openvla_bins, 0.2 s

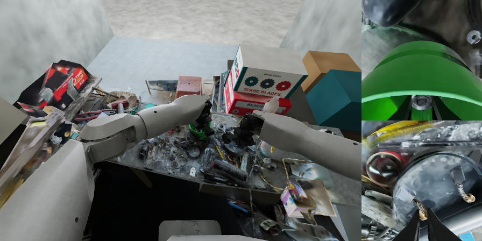R 302 123 774, 1 57 82, -16 -81 57, 9. L 106 44 855, 1 57 82, -90 36 -24, 21. Base. Head 0 55. Camera 767, -1 -57 -82

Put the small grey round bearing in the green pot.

129 130 131 128 128 128 10 128 128 130 128 128 128 45 128 128 128 128 128
